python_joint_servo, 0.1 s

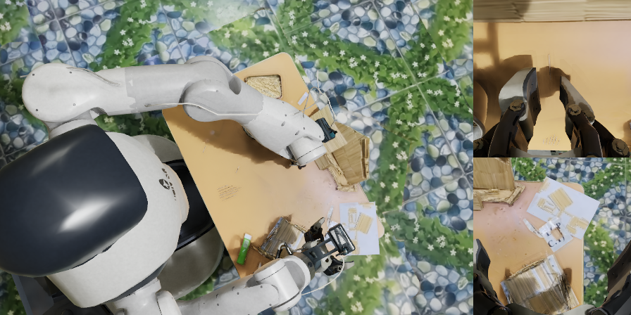R joints -99 -77 95 -126 -76 -4 66, 453 -254 169, 79 10 -60, 13 -99 0, 126. L joints 5 -105 57 -45 -84 34 -37, 455 5 22, 0 0 -100, 14 -99 0, 20. Camera 227 -128 1431, 5 14 -99, 92 -38 0
right.servo_j([-1.736, -1.350, 1.660, -2.207, -1.328, -0.064, 1.155])
right.gripper.move(0.126)
left.servo_j([0.092, -1.829, 0.988, -0.786, -1.472, 0.599, -0.643])
left.gripper.move(0.020)

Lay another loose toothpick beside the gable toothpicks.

left.servo_j([0.118, -1.825, 0.959, -0.761, -1.425, 0.615, -0.648])
